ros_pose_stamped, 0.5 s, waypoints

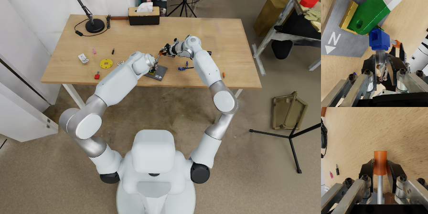R 733 -30 45, 51 55 -66, -26 -63 -73, 20. L 601 4 88, 67 -24 -70, 74 34 58, 15. Camera -131 -18 877, 48 -1 -88, 0 -100 1
right_pose: {position: {x: 0.7328, y: -0.0304, z: 0.0453}, orientation: {x: -0.882, y: 0.227, z: -0.194, w: 0.364}}
right_gripper: {position: 0.0198}
left_pose: {position: {x: 0.6012, y: 0.0036, z: 0.0882}, orientation: {x: 0.564, y: 0.731, z: 0.117, w: 0.367}}
left_gripper: {position: 0.0151}

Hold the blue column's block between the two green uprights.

right_pose: {position: {x: 0.7326, y: -0.0301, z: 0.0455}, orientation: {x: -0.882, y: 0.226, z: -0.194, w: 0.364}}
right_gripper: {position: 0.0078}
left_pose: {position: {x: 0.6047, y: 0.0015, z: 0.0843}, orientation: {x: 0.565, y: 0.732, z: 0.115, w: 0.362}}
left_gripper: {position: 0.0000}
